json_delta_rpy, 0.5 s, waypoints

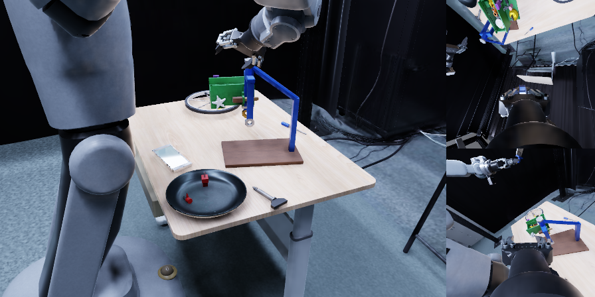R 357 -12 338, -8 82 -57, 82 -27 -51, 77. L 536 307 512, 75 -57 -34, 52 82 -24, 20. Camera -24 -905 628, 33 81 -49, 93 -38 -1

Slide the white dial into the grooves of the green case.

{"right": {"position": {"x": 19.5, "y": -20.9, "z": 59.7}, "rotation": {"roll": 27.8, "pitch": 18.6, "yaw": 0.3}}, "left": {"position": {"x": -92.4, "y": -157.8, "z": -51.1}, "rotation": {"roll": -22.1, "pitch": 13.2, "yaw": -21.8}, "grip": 0.08}}
